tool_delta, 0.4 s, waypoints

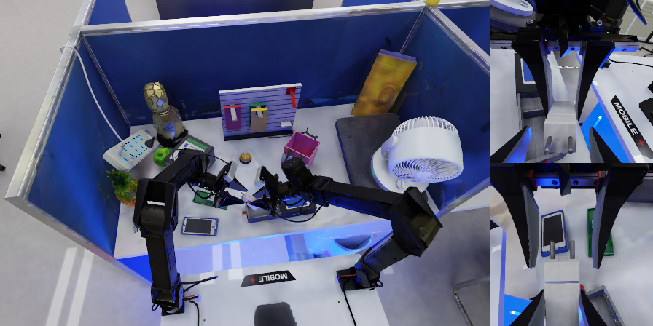R 31 802 395, -85 53 1, 17 25 95, 26. L -7 792 405, 92 30 -26, -18 -26 -95, 49. Camera 939, 0 83 56, 100 0 0

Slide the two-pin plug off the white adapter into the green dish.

R500500500500500500474 L501501499501500499451
